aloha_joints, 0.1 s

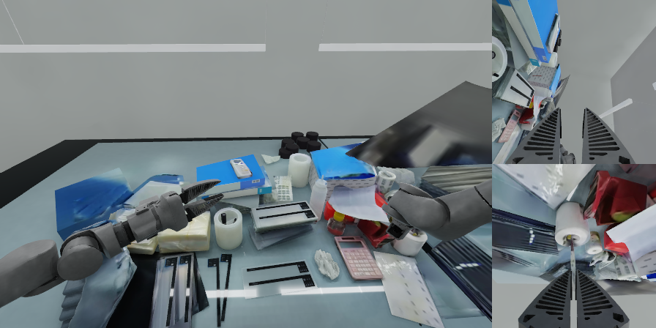R joints 41 -59 -163 -113 -43 -56 61, 395 -583 192, 45 -70 -56, 86 52 5, 7. L joints 91 66 5 -109 -152 32 -13, 365 116 333, 63 -77 2, 14 13 98, 41. Base. Camera -116 26 699, 87 0 -50, 0 -100 0
[1.583, 1.158, 0.083, -1.907, -2.658, 0.563, -0.226, 0.34, 0.708, -1.022, -2.851, -1.979, -0.752, -0.986, 1.058, 0.06, 0.000, 0.000, 0.000]

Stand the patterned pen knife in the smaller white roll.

[1.583, 1.158, 0.083, -1.907, -2.658, 0.563, -0.226, 0.35, 0.705, -1.018, -2.877, -1.976, -0.777, -0.991, 1.041, 0.00, 0.000, 0.000, 0.000]
